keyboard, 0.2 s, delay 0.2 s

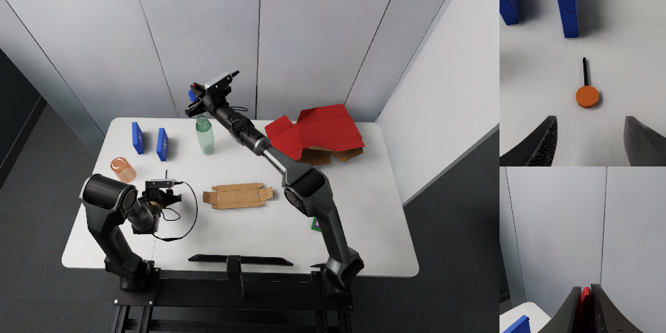R -172 627 666, -67 -1 74, 74 0 67, 5. L -324 929 457, -8 59 80, 100 0 9, 48. Camera 978, 0 86 51, 100 0 0

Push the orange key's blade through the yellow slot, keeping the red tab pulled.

R> f1 s1 x5
